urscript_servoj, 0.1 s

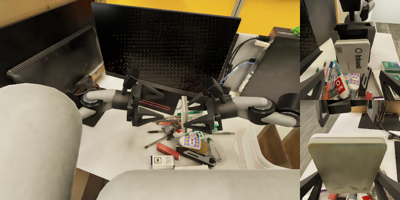R joints -51 83 -78 -127 45 -13 -37, 346 -55 172, 7 92 -38, 99 -10 -7, 69. L joints -20 82 -44 -135 47 -17 -49, 355 29 209, -6 -99 -14, -100 7 -1, 80. Torso joints 560. Base. Camera 61 60 538, 69 0 -72, 0 -100 0
servoj([-0.8852, 1.4423, -1.3672, -2.2246, 0.7817, -0.2249, -0.6471]) # right
rq_move(60) # right
servoj([-0.3512, 1.4314, -0.7596, -2.3496, 0.8269, -0.2982, -0.8479]) # left
rq_move(28) # left
set_torso([0.560])
set_base([0.000, 0.000, 0.0000])

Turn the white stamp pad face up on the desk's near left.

servoj([-0.8719, 1.4305, -1.3672, -2.2176, 0.7738, -0.2550, -0.6437]) # right
rq_move(77) # right
servoj([-0.3655, 1.4156, -0.8108, -2.3261, 0.8269, -0.3266, -0.8479]) # left
rq_move(29) # left
set_base([0.000, 0.000, -0.0001])
